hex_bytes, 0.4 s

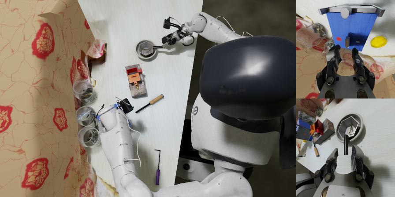R 96 1118 672, -80 55 -24, 9 50 86, 43. L -198 1021 178, -22 96 16, 54 26 -80, 34. Camera 1206, 0 96 27, 100 0 0

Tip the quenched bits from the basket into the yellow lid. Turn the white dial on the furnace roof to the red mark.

7BE8319178037DF7ECA2781D81590C807801817B94
